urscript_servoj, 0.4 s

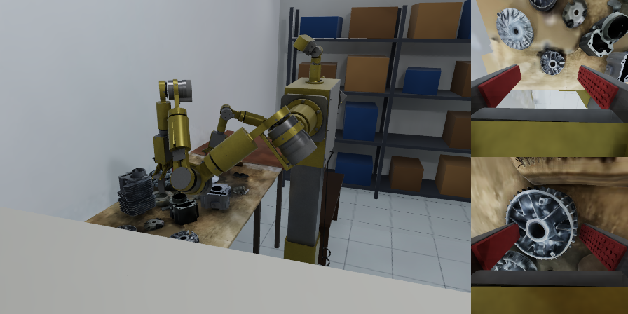R joints -53 90 -116 74 12 -92 -72, 628 -349 19, 26 4 -96, -95 -14 -26, 83. L joints -139 -72 115 -115 -59 143 -57, 413 430 243, 0 -1 -100, 1 -100 1, 83. Camera -236 1391 773, 36 -87 -34, -93 -38 0
servoj([-0.9336, 1.5715, -2.0325, 1.2845, 0.2008, -1.6058, -1.2648]) # right
rq_move(0) # right
servoj([-2.4311, -1.2525, 2.0077, -2.0061, -1.0226, 2.5001, -1.0032]) # left
rq_move(0) # left

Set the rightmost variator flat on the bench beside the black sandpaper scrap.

servoj([-0.9069, 1.5759, -2.0309, 1.2305, 0.2071, -1.5803, -1.2728]) # right
